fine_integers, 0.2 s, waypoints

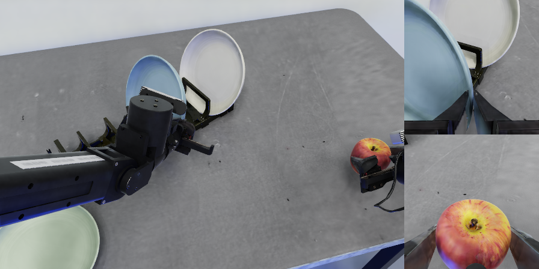R 277 -397 75, 81 9 -58, 11 -99 -1, 70. L 421 -51 109, 74 -47 -48, -58 -81 -9, 5. Camera -35 19 617, 63 -15 -76, -24 -97 0
27738,-39698,7513,-27395,-1452,-14115,6985,42100,-5067,10899,23779,-8390,14485,494

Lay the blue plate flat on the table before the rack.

27742,-39711,7508,-27395,-1446,-14118,5722,42190,-5172,11091,23724,-8338,14445,0
